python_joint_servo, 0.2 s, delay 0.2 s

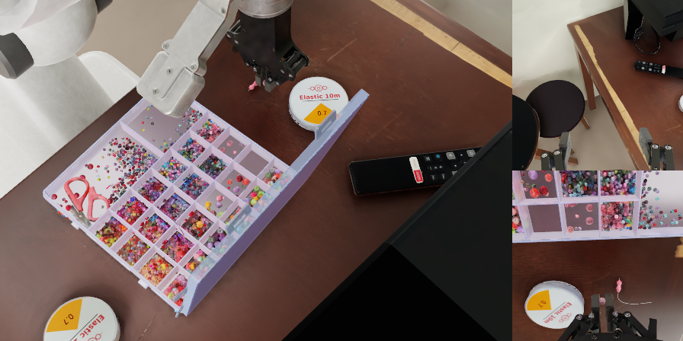R joints 87 -8 -116 -89 -81 -59 11, 247 122 38, 0 7 -100, -100 -6 0, 5. L joints 51 32 -77 -125 -31 44 -69, 255 441 285, 75 -29 -59, -37 -93 -1, 71. Camera 491 -169 555, -30 34 -89, 74 67 0
right.servo_j([1.516, -0.142, -2.028, -1.559, -1.406, -1.031, 0.199])
right.gripper.move(0.005)
left.servo_j([0.897, 0.566, -1.346, -2.184, -0.535, 0.775, -1.201])
left.gripper.move(0.071)

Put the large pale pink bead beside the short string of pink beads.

right.servo_j([1.496, -0.166, -2.078, -1.528, -1.424, -0.985, 0.183])
right.gripper.move(0.000)
